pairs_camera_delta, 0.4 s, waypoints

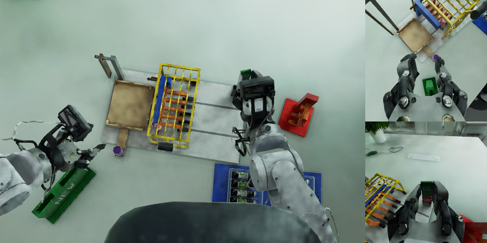R 156 -110 915, -19 -88 43, 98 -19 4, 24. L -212 43 901, 56 -31 77, 66 73 -18, 40. Camera 1028, 0 -24 -97

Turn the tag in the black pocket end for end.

R: position x=-1 y=+7 z=+13 rotation rx=+12.0 ry=+4.5 rz=+19.6 grip=-15 | L: position x=+0 y=+0 z=+0 rotation rx=+0.1 ry=+0.0 rz=+0.0 grip=+1
